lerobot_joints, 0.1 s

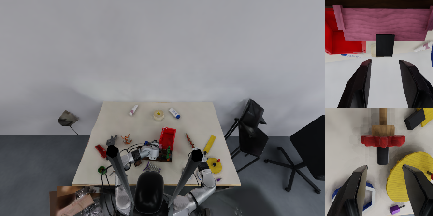R joints -79 -72 68 18 55 70 15, 317 -329 64, 27 -29 -92, 39 -84 38, 38. L joints -100 36 -70 11 49 -28 -75, 388 26 161, 70 6 -71, 3 99 12, 33. Camera -49 -47 1061, 65 3 -76, 6 -100 1
{"right_j1.pos": -78.7, "right_j2.pos": -72.2, "right_j3.pos": 68.0, "right_j4.pos": 17.9, "right_j5.pos": 55.5, "right_j6.pos": 70.3, "right_j7.pos": 15.0, "right_grip.pos": 46, "left_j1.pos": -100.4, "left_j2.pos": 35.7, "left_j3.pos": -69.9, "left_j4.pos": 11.2, "left_j5.pos": 48.8, "left_j6.pos": -28.4, "left_j7.pos": -75.1, "left_grip.pos": 40}

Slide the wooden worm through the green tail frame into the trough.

{"right_j1.pos": -77.1, "right_j2.pos": -67.6, "right_j3.pos": 70.0, "right_j4.pos": 25.1, "right_j5.pos": 52.5, "right_j6.pos": 65.6, "right_j7.pos": 17.0, "right_grip.pos": 47, "left_j1.pos": -100.4, "left_j2.pos": 35.7, "left_j3.pos": -69.9, "left_j4.pos": 11.2, "left_j5.pos": 48.8, "left_j6.pos": -28.4, "left_j7.pos": -75.1, "left_grip.pos": 40}
